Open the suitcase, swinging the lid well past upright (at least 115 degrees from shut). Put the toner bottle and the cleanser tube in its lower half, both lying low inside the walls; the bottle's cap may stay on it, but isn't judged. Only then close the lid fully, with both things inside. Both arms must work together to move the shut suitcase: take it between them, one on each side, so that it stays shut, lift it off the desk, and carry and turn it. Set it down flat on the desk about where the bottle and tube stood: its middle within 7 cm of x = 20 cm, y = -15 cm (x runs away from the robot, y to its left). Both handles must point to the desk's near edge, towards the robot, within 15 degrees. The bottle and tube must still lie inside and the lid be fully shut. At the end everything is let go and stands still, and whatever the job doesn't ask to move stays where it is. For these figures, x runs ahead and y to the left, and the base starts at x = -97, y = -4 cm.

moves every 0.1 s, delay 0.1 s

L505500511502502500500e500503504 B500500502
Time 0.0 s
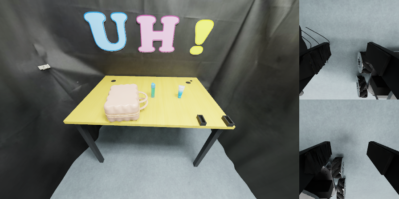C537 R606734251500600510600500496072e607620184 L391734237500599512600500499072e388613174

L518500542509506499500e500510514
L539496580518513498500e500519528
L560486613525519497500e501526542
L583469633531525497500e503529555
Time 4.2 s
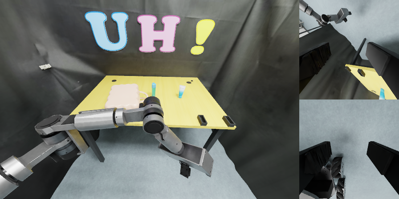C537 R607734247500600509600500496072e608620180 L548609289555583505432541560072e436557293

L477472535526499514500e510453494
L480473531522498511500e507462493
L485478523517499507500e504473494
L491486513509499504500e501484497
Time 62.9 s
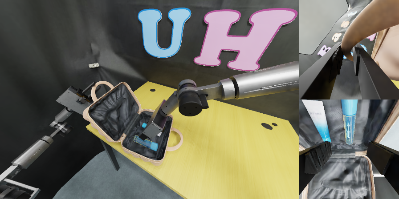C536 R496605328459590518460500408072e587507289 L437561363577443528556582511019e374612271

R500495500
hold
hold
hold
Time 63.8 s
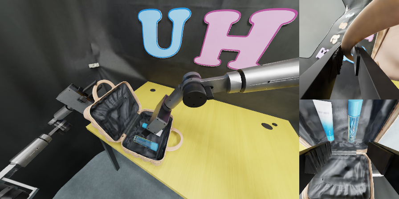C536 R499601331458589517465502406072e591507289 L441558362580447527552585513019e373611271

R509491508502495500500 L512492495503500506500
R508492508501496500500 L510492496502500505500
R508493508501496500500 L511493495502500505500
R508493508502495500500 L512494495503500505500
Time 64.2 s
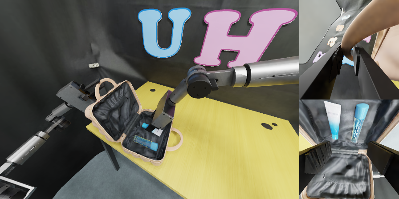C536 R503598334458589516472504404072e595508290 L446555360585453525545588515019e371609272

R509493508501495500500 L512494495503500506500
R509494508501496500500 L512494495502500506500
R509494509502496501500 L512494495502500505500
R507495507501496500500 L510495496502500504500
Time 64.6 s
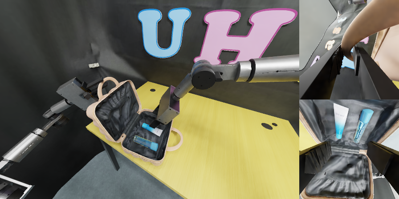C536 R507595337456589515479507402072e599509291 L450553358588459524538591518019e369607274

R507498507501496500500 L510495496502500505500
R508501508502495500500 L512495495503500505500
R510502509502495500500 L512495494503501505500
R510502509501495500500 L512495495502500506500
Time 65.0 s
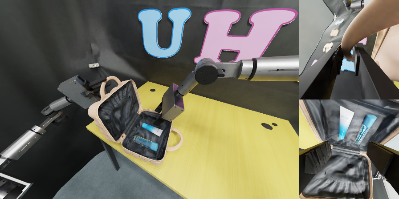C536 R510594340455588514487509401072e602511292 L455551356591464522532593521019e368605275

R510502509501495500500 L513495495502500506500
R510502509502495500500 L513496494503500505500
R508501507501496500500 L509497496502500504500
R508501507501496500500 L510497496502500504500
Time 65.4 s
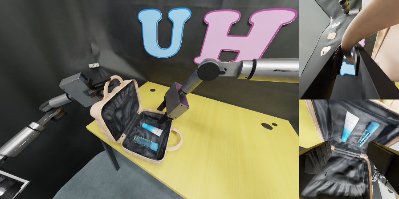C536 R514595344455588513494511401072e606514294 L460550353593470521525594523019e367602277

R509502508502496500500 L512497495502500505500
R510503509502495500500 L513497495503500506500
R510503509501495500500 L513497495503500506500
R510503509501495500500 L513497495503500505500
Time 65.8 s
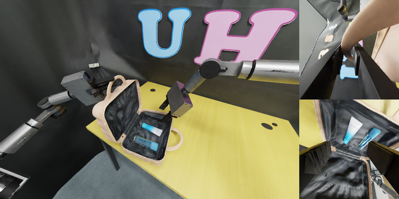C536 R518597347454588511502514401072e608517295 L465549351595477520518595526019e366600279

R510503509502495500500 L513497495503500505500
R507502507501496500500 L510498496502500504500
R508502507501496500500 L510498495502500504500
R509503508502495500500 L512499495502500505500
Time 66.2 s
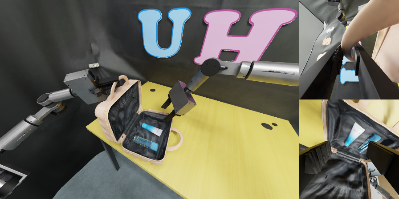C536 R522598351454588510509516402072e609520296 L470548349597483519512595529019e365597281

R510503509502495500500 L513499495503500506500
R510503509501495500500 L513499495503500506500
R510503509501495500500 L513499495503500506500
R510503509502495500500 L513499495503500505500
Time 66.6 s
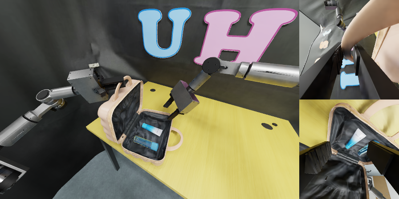C536 R527599354453588508517518403072e610523297 L476548347598490518504595531019e365593284

R507502507501496500500 L510498496502500504500
R507502507501496500500 L510499496502501504500
R509502509502495500500 L512501495503501505500
R510503509502495500500 L513501495503500506500
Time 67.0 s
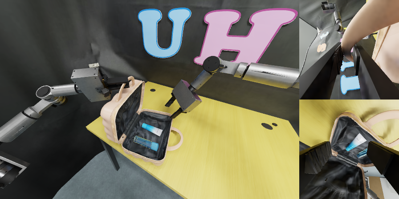C536 R530601357453588507524520405072e610525298 L480548346598496518498594534019e366589286

R510503509501495500500 L513500495503500506500
R510503509501495500500 L513500495503500505500
R510503509502495500500 L513501495503500505500
R507502506501496500500 L509500496502500504500
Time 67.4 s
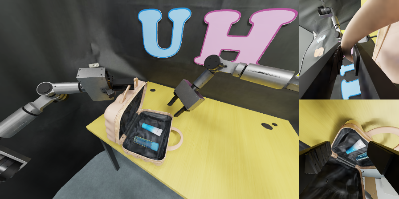C536 R535602361452588505532522408072e610528298 L486549343598503517491592537018e367585289

R507502506501497500500 L509501496502500504500
R508503508502496500500 L512502495503500505500
R509503508502495500500 L513502495503500506500
R508502508501495500500 L513502495503500506500
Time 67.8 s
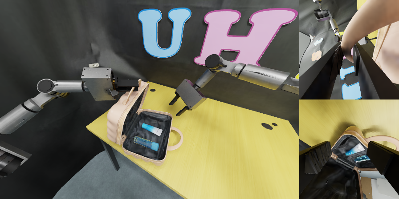C536 R539603364452588504538524411072e608530299 L490550341598509518484591539018e368582292

R508502508501495500500 L513502495503500505500
R506502507501497500500 L510502496503500504500
R503501503 L509503496503500504500
L511504495503501505500
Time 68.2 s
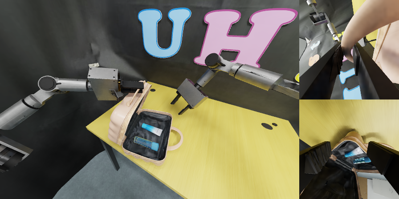C536 R542604367452588502543525413072e605533300 L495551340597515518478588542018e370578294

L512504495503501506500
L513504495503500506500
L513505495503500505500
L512504495503500505500
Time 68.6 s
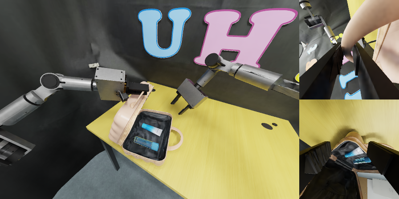C536 R542604367452588502543525413072e605533300 L500553338596522519472585545018e372574297

L511504495503500505500
L511505495503501505500
L512506496503501506500
L512506496503500506500
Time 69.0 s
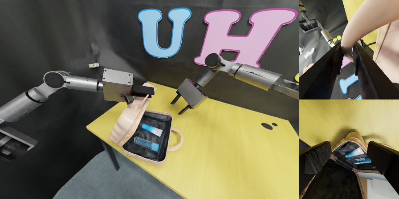C536 R542604367452588502543525413072e605533300 L505555336594528519466582547018e376570299

L512506495503500506500
L512507495503501506500
L512507495504501505500
L511506496503500505500
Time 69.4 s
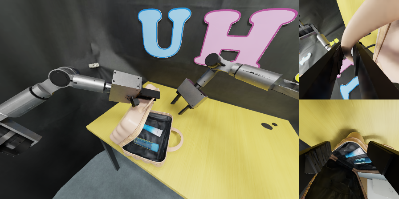C536 R542604367452588502543525413072e605533300 L510558334591535520460577549018e380566301

L510507496503500506500
L510508496503501506500
L510508496503501505500
L511508496503501505500
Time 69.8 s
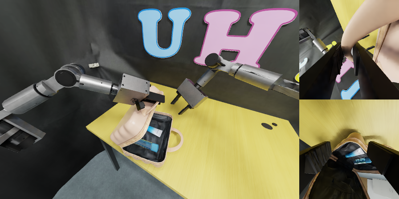C536 R542604367452588502543525413072e605533300 L514561332589541521454572551018e385562303

L511509495503501506500
L510509495503500506500
L510508496503500505500
L509508497504501505500
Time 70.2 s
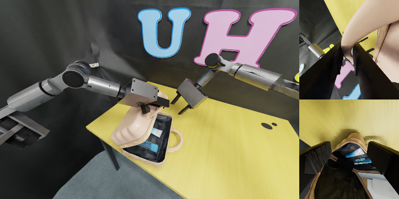C536 R542604367452588502543525413072e605533300 L518565330585548522448567554018e390559304

L509509497503501506500
L509510496503501506500
L509510496503501505500
L509510496503501505500
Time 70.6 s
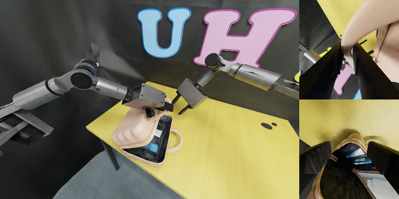C536 R542604367452588502543526413072e605533300 L522569328581553523444561556018e395556305

L509510496503500506500
L509509497503500506500
L508510497503501505500
L508511497503501505500
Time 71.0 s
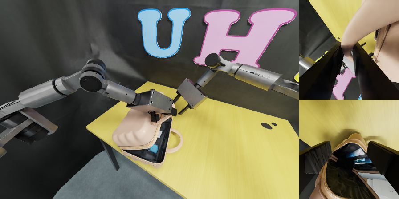C536 R542604367452588502543526413072e605533300 L526574326577559525439555558018e401553305

L508512497503501506500
L508511497503501506500
L507511497503501506500
L507511497503501506500
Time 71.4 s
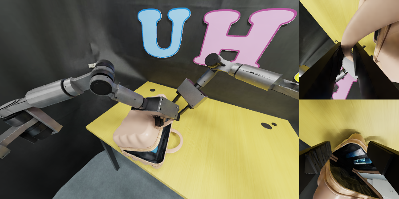C536 R542604367452588502543526413072e605533300 L529579325572564527436548560018e406551305

L507510497503500505500
L507511497503500505500
L506513497503501506500
L506513498503501506500
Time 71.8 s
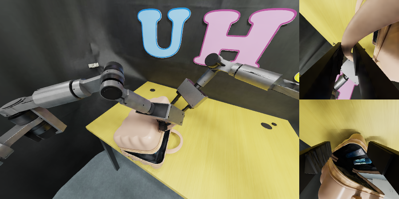C536 R542604367452588502543526413072e605533300 L532584323567568529432541561018e412549304

L506512498503501505500
L506512498503501505500
L506513497503501506500
L506512497502501506500
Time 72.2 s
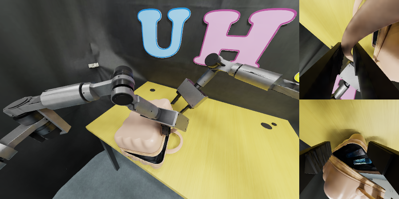C536 R542604367452588502543526413072e605533300 L534589322562572531430533563018e418548303

L505512498502501505500
L504512499503501505500
L504513499503500506500
L504514498503500506500
